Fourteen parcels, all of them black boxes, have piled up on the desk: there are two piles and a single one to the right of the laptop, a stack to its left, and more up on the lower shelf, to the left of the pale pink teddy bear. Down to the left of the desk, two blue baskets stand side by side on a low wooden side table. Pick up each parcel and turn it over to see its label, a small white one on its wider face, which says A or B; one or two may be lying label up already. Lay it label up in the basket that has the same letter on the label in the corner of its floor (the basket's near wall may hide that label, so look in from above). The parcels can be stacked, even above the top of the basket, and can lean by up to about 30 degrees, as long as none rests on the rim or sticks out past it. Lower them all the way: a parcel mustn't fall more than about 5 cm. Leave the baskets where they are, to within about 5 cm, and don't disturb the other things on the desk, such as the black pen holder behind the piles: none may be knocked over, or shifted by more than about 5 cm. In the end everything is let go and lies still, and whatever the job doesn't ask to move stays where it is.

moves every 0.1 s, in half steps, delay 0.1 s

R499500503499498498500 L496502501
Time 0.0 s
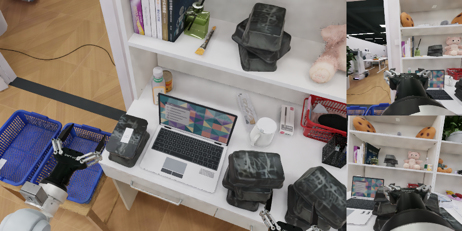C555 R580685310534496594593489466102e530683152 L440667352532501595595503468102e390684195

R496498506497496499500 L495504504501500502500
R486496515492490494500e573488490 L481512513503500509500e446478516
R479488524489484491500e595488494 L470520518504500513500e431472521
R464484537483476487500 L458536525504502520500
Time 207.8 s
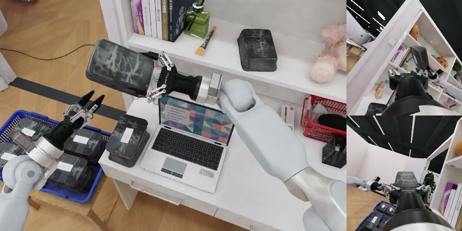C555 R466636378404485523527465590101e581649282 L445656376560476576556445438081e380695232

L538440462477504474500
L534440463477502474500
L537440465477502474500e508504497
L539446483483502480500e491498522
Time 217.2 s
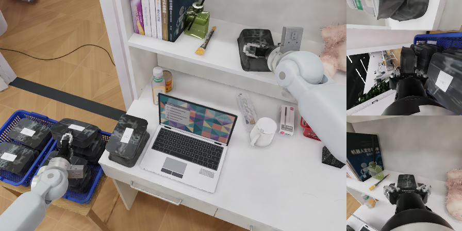C555 R568651422501547588600500499102e598610270 L393749394491544589486588455049e370688245

R505530509 L497500492500500500521e515512482
R502528506 L494496483499500498506
R501532502 L485478463
R503528501 L486468446
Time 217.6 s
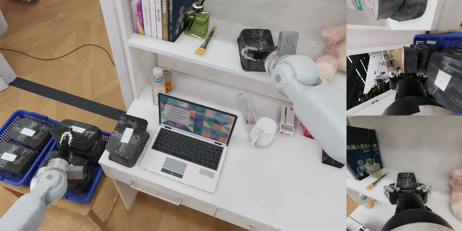C555 R569656424501547588600500499102e597611272 L392749392492544589486588455071e371689242

R501522502 L485466450
R500514500500500500460 L493460460500502494500e489482449
R499508498498498501460 L494454464500504487500e490480446
R499494496498498501460 L501448477502506480510
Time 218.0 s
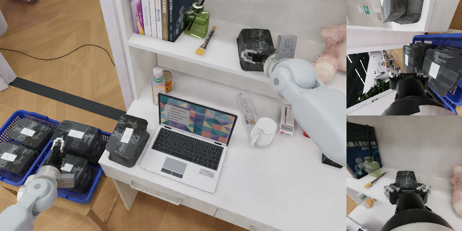C555 R569659425501547588600500499100e597612272 L389742382494545589489588455071e367684232

R499482492500500500460 L509448491501510477510
R491472467500500500460 L518444504502510474507
R485466444 L523446511501510472500
R485472454 L520464510500508481500
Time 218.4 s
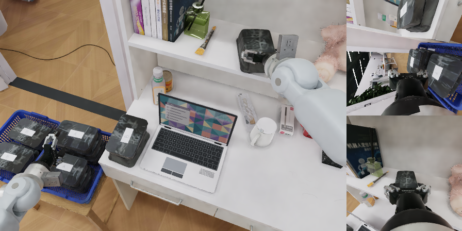C555 R568656420501548588600500499100e599611270 L393732381509544589503589455081e365681226

R479486450 L514470510501506485500
R478494436 L524470509499508479500
R477492430 L521464512499508479500
R475490430 L521464512499508479500
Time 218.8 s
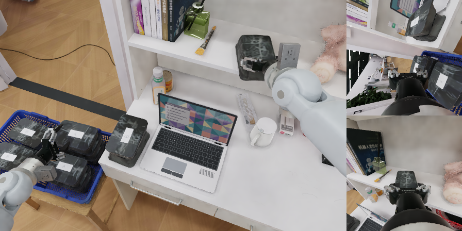C555 R565654409501548588600500499100e604609262 L397725382520542588514588455081e364681227

R474490429 L519464513501506478500
R475492430 L519466513502506480500
R475490430 L521468512499508479500
R474490429e523518456 L521468512499508479500
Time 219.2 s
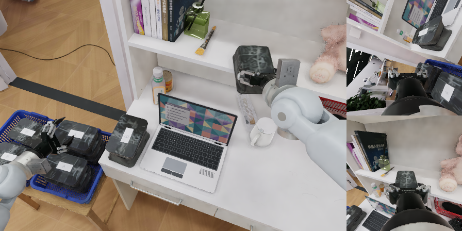C555 R561653395501548588600500499100e609609253 L403717385532538587526585454081e365682229

R477490430e521520457 L519466513500506481500
R470494430 L521466512499506479500
R468494430503498501490 L522464514501508477500
R468486437 L519468513501508478500
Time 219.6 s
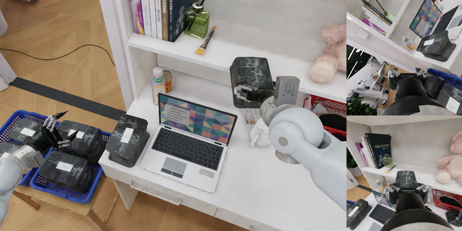C555 R556652381501548588600500499100e613611245 L408710387542532585537580452081e365683232

R458476455507490502490 L514476510501506483500
R441462473512484504490 L513480508499506484500
R454468484512490504490 L508486506498506488500
R455466492512488504490e503516497 L504490505499504490500
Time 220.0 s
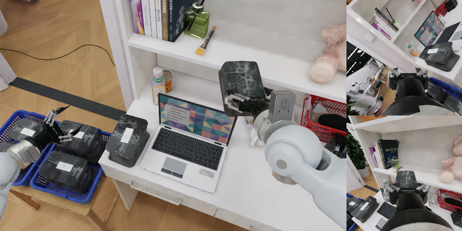C555 R547647373494543590600502506100e615612240 L412705389551525582545574450081e366684235

R446462497514484504490e501520502 L505490503500504487500
R440462497515484506490 L507490502500504487500
R459476497509490503490 L503496503499502492500
R455476498509488503490 L505494503499504490500
